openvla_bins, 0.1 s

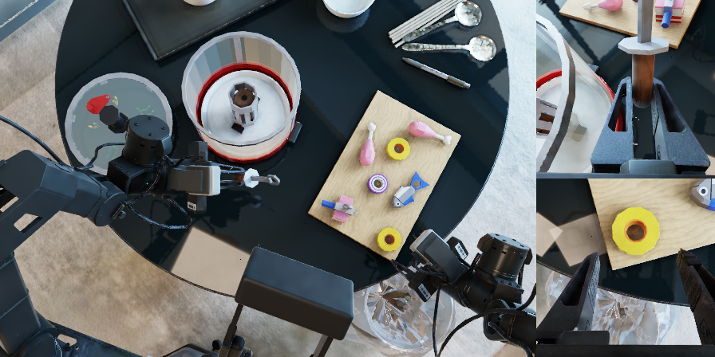R 258 132 892, -46 -32 83, 70 -70 12, 59. L -50 -2 824, 88 0 47, -4 100 7, 15. Camera 960, 0 -16 -99

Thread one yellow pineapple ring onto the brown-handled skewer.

128 128 128 128 128 128 150 131 131 132 129 130 128 0
